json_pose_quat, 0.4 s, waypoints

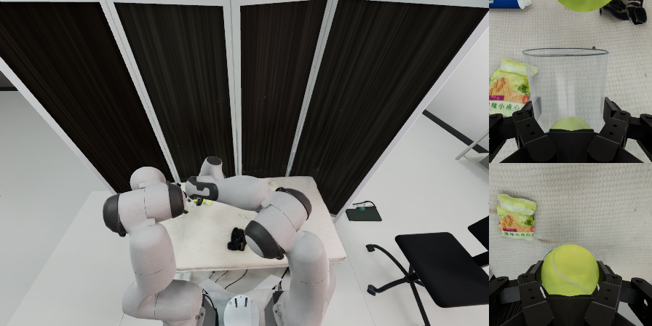R 483 223 206, 1 35 -94, -100 3 0, 60. L 496 310 110, -3 -60 -80, -100 5 0, 71. Camera -122 -7 1097, 71 -3 -71, -3 -100 1
{"right": {"position": [0.483, 0.223, 0.206], "rotation": [0.128, -0.685, 0.706, 0.127], "gripper": 0.060}, "left": {"position": [0.496, 0.310, 0.110], "rotation": [0.233, 0.654, -0.686, 0.219], "gripper": 0.071}}

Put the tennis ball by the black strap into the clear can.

{"right": {"position": [0.493, 0.239, 0.191], "rotation": [0.125, -0.679, 0.713, 0.120], "gripper": 0.020}, "left": {"position": [0.497, 0.310, 0.110], "gripper": 0.031}}
